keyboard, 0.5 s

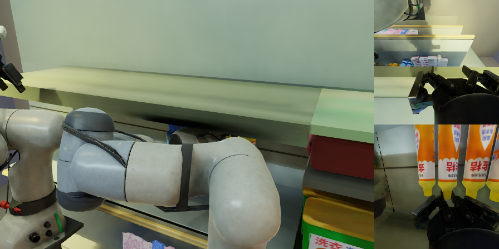R 180 371 1054, 63 10 77, -77 -1 63, 28. L -582 202 942, 21 88 42, -90 1 43, 88. Camera 600, 0 32 95, 100 0 0

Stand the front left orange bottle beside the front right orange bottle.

R> a2 s3 z18
